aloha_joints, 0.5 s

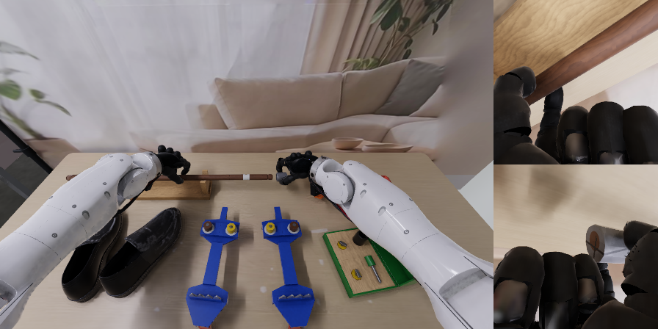R joints -49 -67 47 -49 -45 -15 8, 634 -129 74, -1 64 -77, -100 0 1, 28, tips -12 -131 202, 7 -167 203, -4 -124 120, -5 -129 104, 21 -117 96. L joints 49 -63 -47 -55 64 -12 -17, 633 218 74, -4 -34 -94, 100 0 -4, 18, tips -13 143 202, 7 163 189, -4 128 108, 4 136 94, 15 128 80. Camera 161 -10 622, 70 1 -72, 0 -100 -1
[0.848, -1.093, -0.822, -0.952, 1.109, -0.208, -0.297, 0.20, -0.013, 0.143, 0.202, 0.007, 0.163, 0.189, -0.004, 0.128, 0.108, 0.004, 0.136, 0.094, 0.015, 0.128, 0.080, -0.856, -1.174, 0.826, -0.854, -0.791, -0.256, 0.137, 0.32, -0.012, -0.131, 0.202, 0.007, -0.167, 0.203, -0.004, -0.124, 0.120, -0.005, -0.129, 0.104, 0.021, -0.117, 0.096]

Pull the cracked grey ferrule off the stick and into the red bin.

[0.849, -1.092, -0.823, -0.951, 1.111, -0.211, -0.296, 0.48, -0.025, 0.133, 0.205, -0.001, 0.177, 0.197, -0.004, 0.128, 0.108, 0.004, 0.136, 0.094, 0.015, 0.128, 0.080, -0.855, -1.174, 0.828, -0.851, -0.790, -0.259, 0.136, 0.00, -0.012, -0.131, 0.202, 0.007, -0.167, 0.203, -0.004, -0.123, 0.120, -0.005, -0.129, 0.104, 0.021, -0.117, 0.096]
